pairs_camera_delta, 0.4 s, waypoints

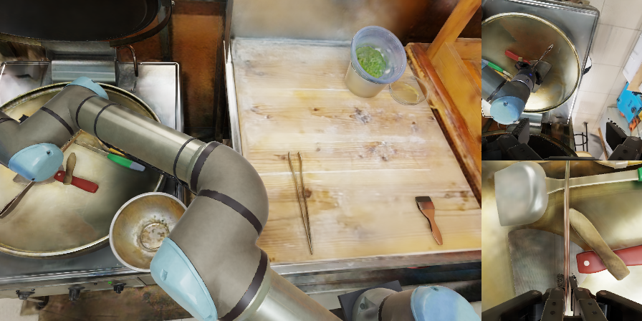R -526 32 815, -17 38 91, 86 50 -5, 7. L -567 -27 325, -22 -1 97, -96 15 -22, 87. Camera 830, 12 -48 -87

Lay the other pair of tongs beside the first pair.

R: position x=+78 y=-38 z=-82 rotation rx=-1.8 ry=+5.4 rz=+9.6 grip=-7 | L: grip=+1
